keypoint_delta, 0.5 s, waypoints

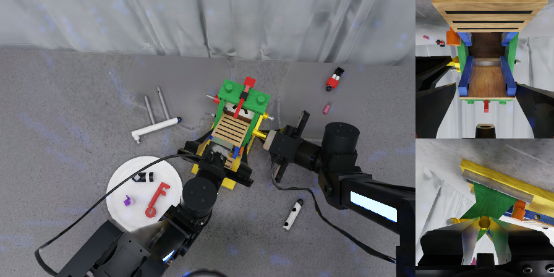R 132 684 228, -71 47 53, -38 38 -84, 14. L 45 651 205, 40 25 88, -91 0 41, 80. Camera 768, 0 95 31, 100 0 0

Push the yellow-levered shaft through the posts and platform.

R500500500495505488505495512 L500500500513500494486500507
